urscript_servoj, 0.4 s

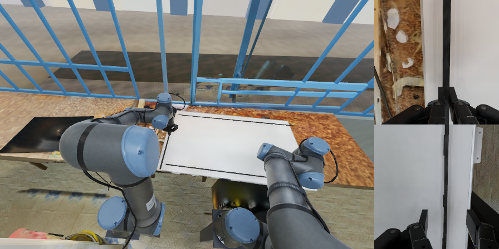R joints -115 -77 -133 -59 88 67, 254 -531 126, 0 -3 -100, -100 5 0, 49. L joints -91 -102 -114 -54 89 2, 504 114 94, 0 -3 -100, -6 -100 3, 7. Camera -80 -30 899, 64 3 -77, 8 -100 3
servoj([-2.0102, -1.3435, -2.3272, -1.0296, 1.5440, 1.1729]) # right
rq_move(112) # right
servoj([-1.5870, -1.7828, -1.9838, -0.9434, 1.5467, 0.0375]) # left
rq_move(233) # left

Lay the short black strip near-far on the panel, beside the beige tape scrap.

rq_move(111) # right
servoj([-1.5855, -1.7889, -1.9878, -0.9382, 1.5502, 0.0278]) # left
rq_move(255) # left
